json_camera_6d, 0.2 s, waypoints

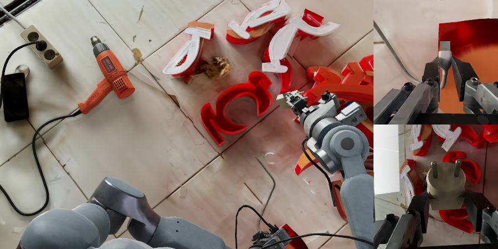R 274 -64 1235, -21 -38 90, 56 71 43, 39. L 263 329 1354, 42 -9 90, 62 76 -21, 15. Camera 1451, 0 -27 -96
{"right": {"position": [0.274, -0.064, 1.235], "rotation": [0.800, -0.597, -0.066, 0.563, 0.707, 0.428], "gripper": 0.039}, "left": {"position": [0.263, 0.329, 1.354], "rotation": [0.666, -0.648, -0.370, 0.618, 0.757, -0.212], "gripper": 0.015}}

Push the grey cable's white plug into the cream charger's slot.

{"right": {"position": [0.274, -0.064, 1.235], "rotation": [0.800, -0.597, -0.067, 0.563, 0.706, 0.429], "gripper": 0.000}, "left": {"position": [0.262, 0.327, 1.355], "rotation": [0.664, -0.646, -0.377, 0.619, 0.758, -0.208], "gripper": 0.000}}
